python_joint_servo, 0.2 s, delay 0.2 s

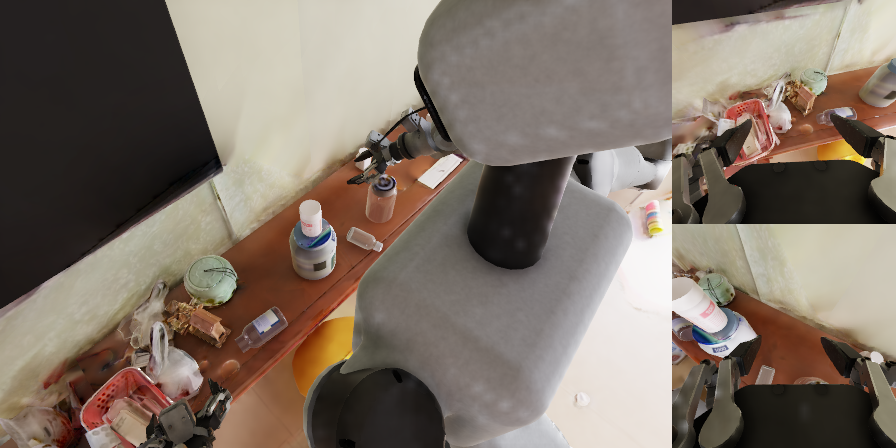R joints -99 30 50 119 50 -34 -14, 432 -303 228, 65 34 -68, 46 -89 0, 84. L joints 119 -73 -71 -134 -24 27 34, 293 343 249, 78 -19 -59, -24 -97 0, 100. Camera -14 269 995, 39 -44 -81, -75 -66 0
right.servo_j([-1.729, 0.532, 0.865, 2.069, 0.870, -0.585, -0.246])
right.gripper.move(0.084)
left.servo_j([2.085, -1.279, -1.244, -2.338, -0.426, 0.469, 0.592])
left.gripper.move(0.100)

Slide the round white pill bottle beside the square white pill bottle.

right.servo_j([-1.721, 0.383, 0.825, 2.183, 0.998, -0.629, -0.162])
right.gripper.move(0.085)
